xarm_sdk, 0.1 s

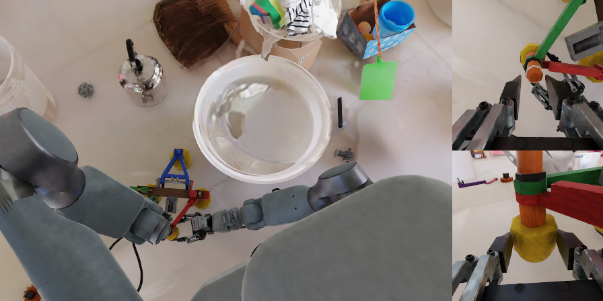R 262 203 53, 26 93 -27, 96 -27 0, 50. L 261 206 169, -1 1 -100, 57 -82 -1, 30. Camera 110 68 1198, 28 -14 -95, -44 -90 0
right.set_servo_cartesian([262.0, 202.6, 53.5, 179.7, -74.2, 74.8])
right.set_gripper_position(418)
left.set_servo_cartesian([260.9, 206.5, 169.0, -179.5, 0.1, 35.0])
left.set_gripper_position(249)

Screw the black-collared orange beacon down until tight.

right.set_servo_cartesian([262.2, 202.5, 53.4, 179.8, -74.3, 74.7])
right.set_gripper_position(71)
left.set_servo_cartesian([262.1, 205.2, 184.1, -180.1, 0.0, 34.9])
left.set_gripper_position(464)
